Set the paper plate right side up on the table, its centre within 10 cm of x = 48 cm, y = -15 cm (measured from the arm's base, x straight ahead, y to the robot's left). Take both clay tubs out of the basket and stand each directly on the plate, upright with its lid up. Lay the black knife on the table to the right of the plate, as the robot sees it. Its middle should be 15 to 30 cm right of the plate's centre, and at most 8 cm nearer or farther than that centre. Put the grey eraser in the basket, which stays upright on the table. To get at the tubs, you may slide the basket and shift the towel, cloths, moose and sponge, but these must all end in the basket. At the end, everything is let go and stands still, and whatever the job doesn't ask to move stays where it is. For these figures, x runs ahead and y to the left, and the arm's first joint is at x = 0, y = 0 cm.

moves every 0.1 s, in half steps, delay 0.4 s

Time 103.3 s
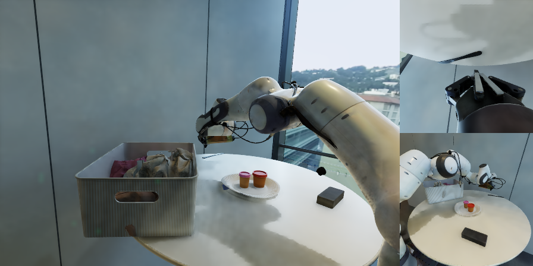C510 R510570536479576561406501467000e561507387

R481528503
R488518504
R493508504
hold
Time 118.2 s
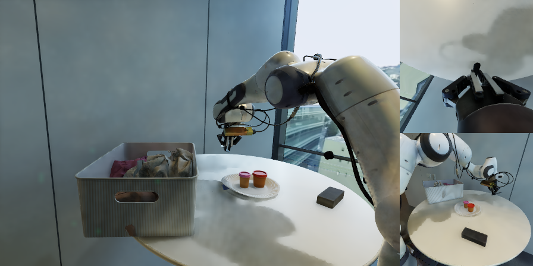C510 R543570515495593537401500486018e570487376

R568492415
R568494417
R567492420
R568494422
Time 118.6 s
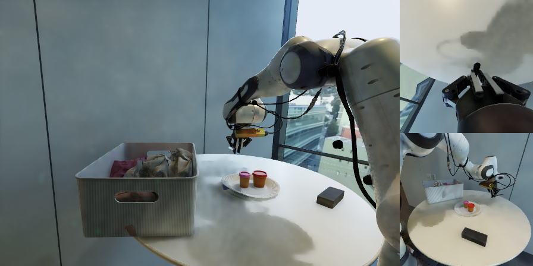C510 R554570503495593536401500486018e576477367

R567494424
R567494427
R567494429
R570494430
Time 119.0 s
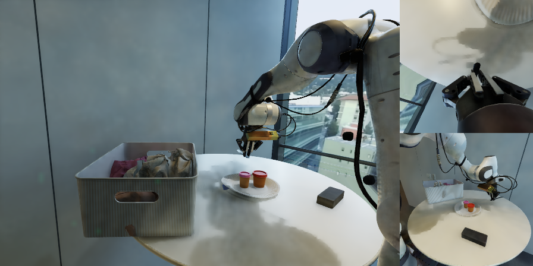C510 R565572490494593535401500486018e583470358

R572492433
R575492434
R575490436
R574490437
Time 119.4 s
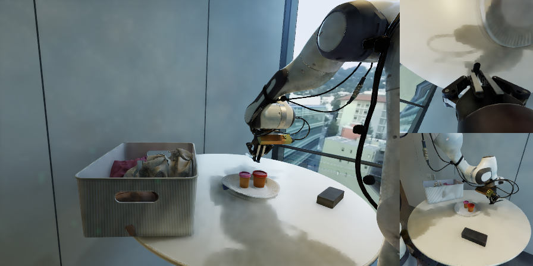C510 R574574481494594535401499486018e588466351

R575492439
R572494442504496500490
R566492449506498499490
R556490464506498499490
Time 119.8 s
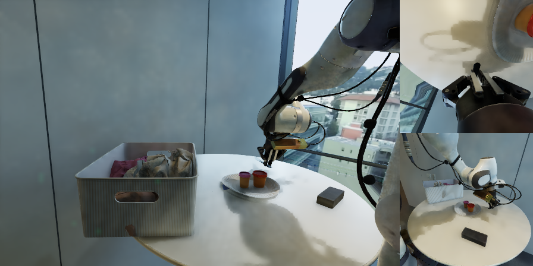C510 R584576470494594535401499485018e594463343

R540496478506496499490
R531502491504496500490
R525506501
R524506508
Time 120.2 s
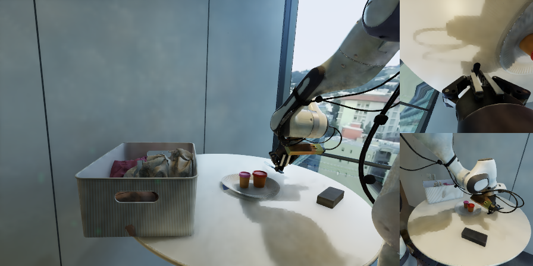C510 R593579460494594535401499486018e599462337

R520504514
R518498518
R516498523
R515502526
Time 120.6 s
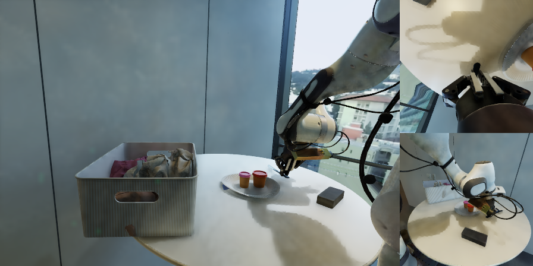C510 R595582456494594535401499484018e601462335

R513504527
R514504529
R514500529504500498527
R514496529504500498527
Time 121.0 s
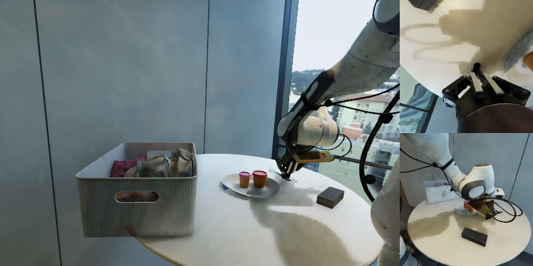C510 R596584455493593535401499484018e601462335

R514492529504500498527
R514490529504500498518
R512490530504500498508
R511490528
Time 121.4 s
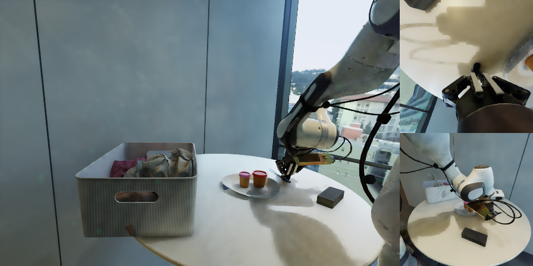C510 R596586455493593535401499484026e600462336

R509492522
R505496515
R504500507
hold
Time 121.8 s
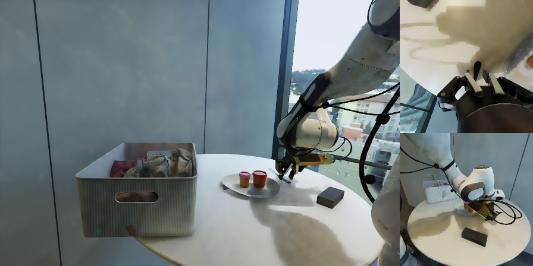C510 R597585457494593536401499484045e600462337

hold
hold
R498498496
R498498496
